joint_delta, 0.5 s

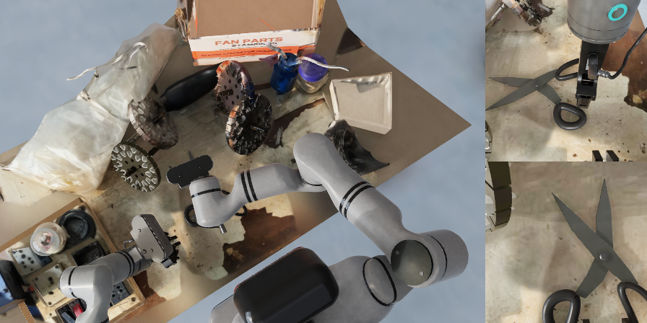R joints 75 117 -136 -61 -118 -81 259, 284 3 14, 0 0 -100, -14 -99 0, 40. L joints -21 -105 94 96 120 95 -117, 276 118 65, 0 -48 -88, -100 1 -1, 11. Camera 136 24 1477, 15 -10 -98, -54 -84 0

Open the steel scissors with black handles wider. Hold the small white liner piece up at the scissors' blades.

R470450469444518511349501 L500500501500500500500489
